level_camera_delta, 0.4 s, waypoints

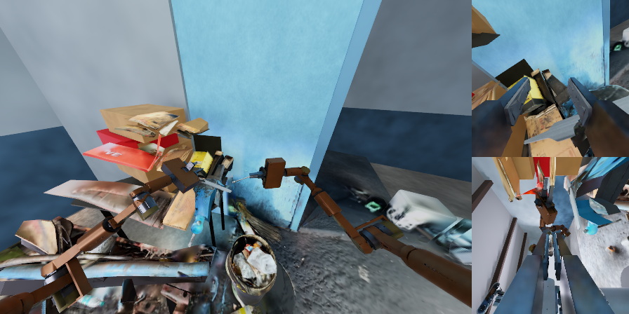R 79 390 512, -99 -1 -17, -1 100 0, 4. L -194 379 570, 47 20 86, 73 47 -50, 39. Base. Camera 739, 0 49 87, 100 0 0

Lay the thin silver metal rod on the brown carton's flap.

R500500500500500500496 L599488454462521483499 B500500500
